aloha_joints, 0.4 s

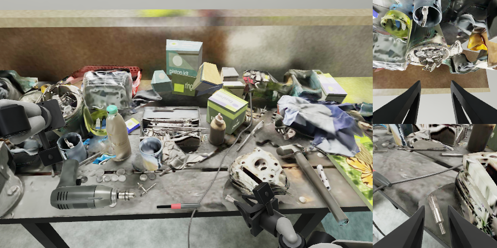R joints -54 82 -100 -124 47 -25 13, 342 -143 38, 74 55 -37, 60 -80 0, 30. L joints 29 99 77 -119 -21 -48 -70, 469 379 256, 67 29 -68, -41 91 0, 39. Camera -28 38 743, 70 -3 -72, -3 -100 1
[0.500, 1.735, 1.348, -2.070, -0.372, -0.829, -1.215, 0.44, -0.938, 1.437, -1.741, -2.168, 0.824, -0.442, 0.226, 0.33]

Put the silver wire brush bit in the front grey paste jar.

[0.499, 1.735, 1.349, -2.070, -0.372, -0.830, -1.216, 0.45, -0.936, 1.430, -1.734, -2.163, 0.826, -0.440, 0.224, 0.33]
